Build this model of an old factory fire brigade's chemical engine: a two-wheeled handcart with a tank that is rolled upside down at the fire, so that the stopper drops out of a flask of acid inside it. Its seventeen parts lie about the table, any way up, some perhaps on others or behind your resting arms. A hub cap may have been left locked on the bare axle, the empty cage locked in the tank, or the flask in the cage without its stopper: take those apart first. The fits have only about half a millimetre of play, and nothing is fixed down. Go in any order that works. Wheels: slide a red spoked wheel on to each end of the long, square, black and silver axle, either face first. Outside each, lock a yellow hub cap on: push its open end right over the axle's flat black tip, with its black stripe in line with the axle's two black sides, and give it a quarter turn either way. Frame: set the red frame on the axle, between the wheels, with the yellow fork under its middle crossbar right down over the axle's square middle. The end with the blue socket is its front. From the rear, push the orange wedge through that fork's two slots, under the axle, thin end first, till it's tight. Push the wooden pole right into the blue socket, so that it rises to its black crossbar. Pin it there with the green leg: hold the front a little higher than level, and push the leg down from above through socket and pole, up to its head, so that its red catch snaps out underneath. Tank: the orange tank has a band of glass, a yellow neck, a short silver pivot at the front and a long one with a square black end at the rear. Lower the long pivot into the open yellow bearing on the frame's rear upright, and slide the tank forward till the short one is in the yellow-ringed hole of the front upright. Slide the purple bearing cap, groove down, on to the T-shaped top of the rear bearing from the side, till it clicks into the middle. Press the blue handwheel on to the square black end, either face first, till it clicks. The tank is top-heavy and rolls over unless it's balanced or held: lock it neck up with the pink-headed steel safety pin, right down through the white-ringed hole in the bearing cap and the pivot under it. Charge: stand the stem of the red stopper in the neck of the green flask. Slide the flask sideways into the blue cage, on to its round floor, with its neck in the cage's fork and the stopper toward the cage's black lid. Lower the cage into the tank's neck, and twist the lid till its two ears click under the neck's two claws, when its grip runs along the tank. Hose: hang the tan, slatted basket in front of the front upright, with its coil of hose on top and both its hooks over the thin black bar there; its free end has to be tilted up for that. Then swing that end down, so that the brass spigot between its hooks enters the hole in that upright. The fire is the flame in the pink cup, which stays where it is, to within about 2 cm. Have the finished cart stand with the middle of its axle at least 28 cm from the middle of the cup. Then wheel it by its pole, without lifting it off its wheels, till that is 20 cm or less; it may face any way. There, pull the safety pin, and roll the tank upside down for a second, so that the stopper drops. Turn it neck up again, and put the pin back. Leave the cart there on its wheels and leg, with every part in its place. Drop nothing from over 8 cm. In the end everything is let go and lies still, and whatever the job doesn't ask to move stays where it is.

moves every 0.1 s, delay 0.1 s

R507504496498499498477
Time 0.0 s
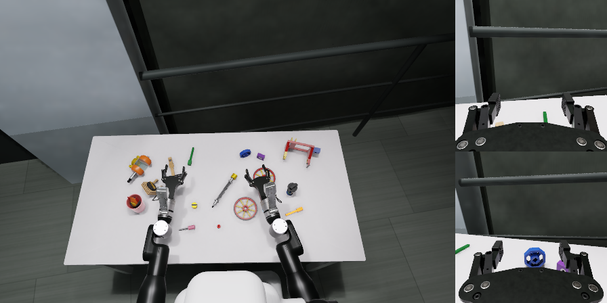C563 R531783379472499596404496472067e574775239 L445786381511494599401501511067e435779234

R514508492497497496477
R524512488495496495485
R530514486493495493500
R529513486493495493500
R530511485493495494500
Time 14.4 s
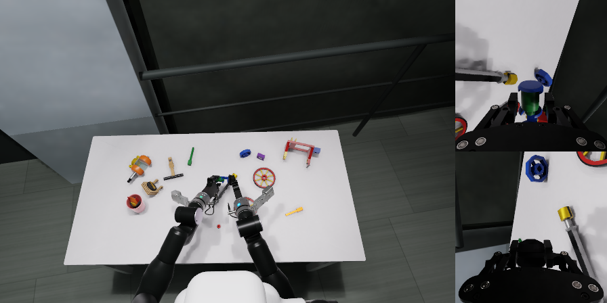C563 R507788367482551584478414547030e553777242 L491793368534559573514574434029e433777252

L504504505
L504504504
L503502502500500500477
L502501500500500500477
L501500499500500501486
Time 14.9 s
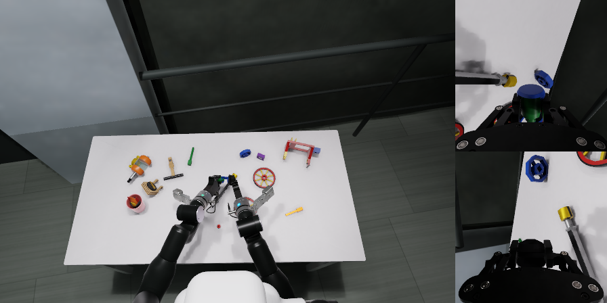C563 R507788367482551584478414547030e554777242 L492794370534559573515574434020e434777253

L501500500500500501487
L502500499500501500487
hold
hold
hold
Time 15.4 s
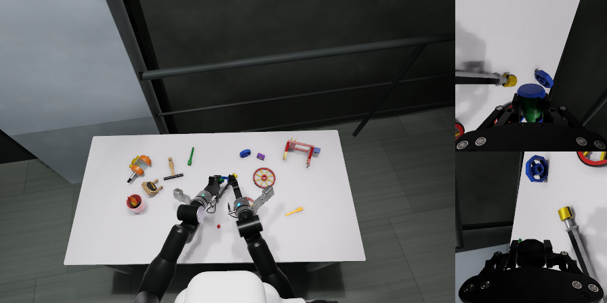C563 R507788367482551584478414547030e554777242 L492794370534559573514574434020e434777253

hold
L499498495
L497496490
L496495488
L497496489
L497496491
L498498495
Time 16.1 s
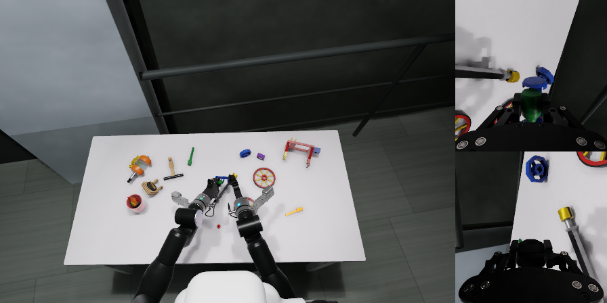C563 R508788367482551584478414547030e554777242 L491792365534559573513574434020e432777250

L497499496
L496499495
L495499494
L495499494
L497499496
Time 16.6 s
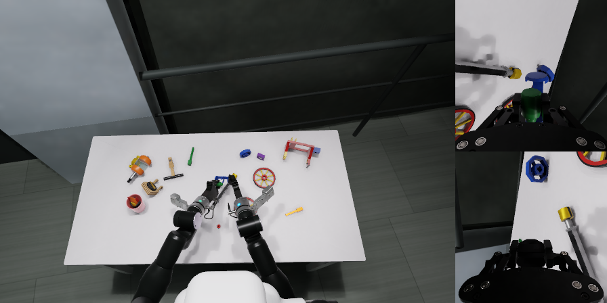C563 R508788367482551584478414547030e554777242 L490791362535559573513574434020e431777249

L498500499
L498501500
L498501500
L498501500
L498501500
L498501500
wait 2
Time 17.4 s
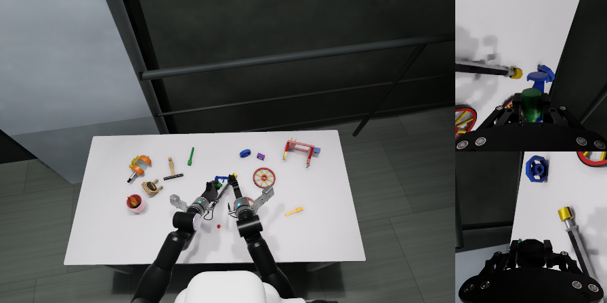C563 R508788367482551584478414547030e555777243 L490791362534559573514574434020e430777248

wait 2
R506501501501499497490 L499498497
R512503501502498494490 L499496494
R526505501503497489490e540499507 L495494492
R535507501504496485490e552497507 L491493491
R540504502506494481490 L490494494
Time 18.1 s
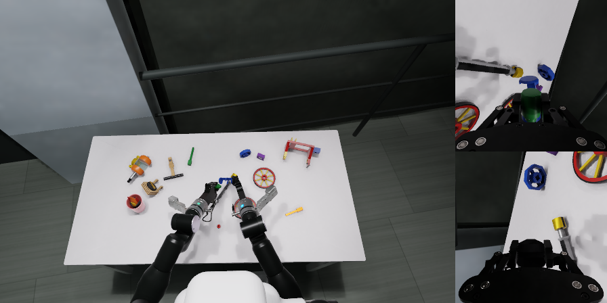C563 R516791367485550585464417542030e564776243 L488788359534559573513574434020e429777246

R537503502506494481490 L491495497
R537503500504494482490 L495497499
R536503499503494482490
R536500499504494482490
R534501499504493482490
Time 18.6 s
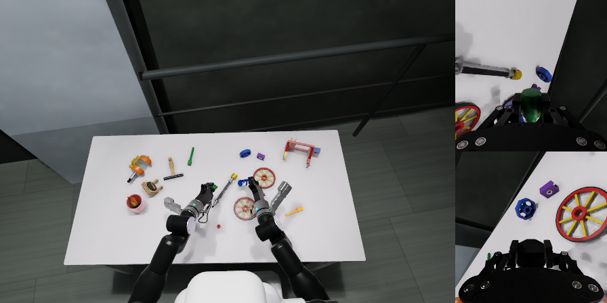C563 R533792367490546588435430529030e584772244 L485787358534559573514574434020e427777245

R534500498503493482490
R534499498502493482490
R532497498502493482490
R531497497502493482490
R530496496501493483490
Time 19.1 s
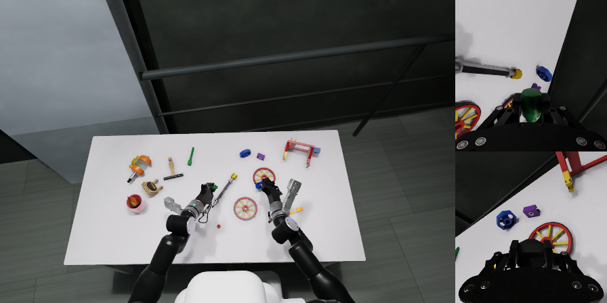C563 R548792367492545589413453516030e600764243 L485787358534559573514574434020e427777245

R530496496501493483490
R529495496501492482490
R528496495500492482490
R527494496499493483490
R524494496499494485490
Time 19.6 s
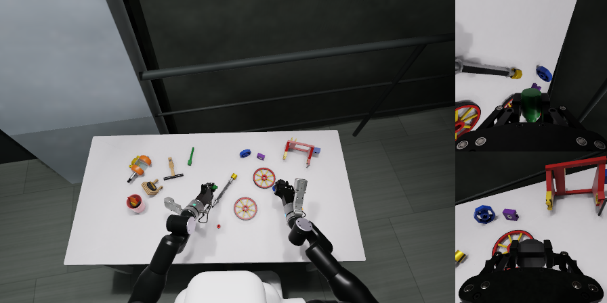C563 R562790364494548588402482503030e612753242 L485787358534559573514574434020e427777245

R517494498500495489490
R513500498500496491490
R511503498500497492490
R510505497499497494490
R508505498499498495490
